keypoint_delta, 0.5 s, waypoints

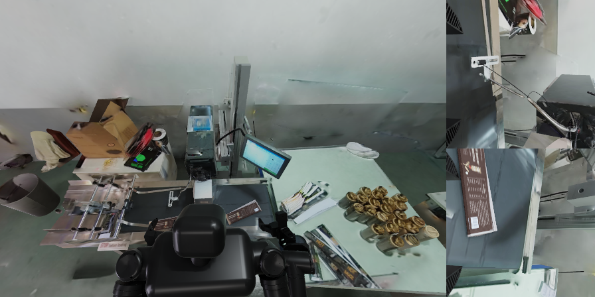R 264 1046 396, -26 59 77, 95 2 30, 94. L -298 1044 378, 10 26 96, 99 -2 -10, 94. Camera 1174, 1 76 65, 100 -2 0

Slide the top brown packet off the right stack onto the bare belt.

R506508511482502474470500505 L501503503500506487546498504
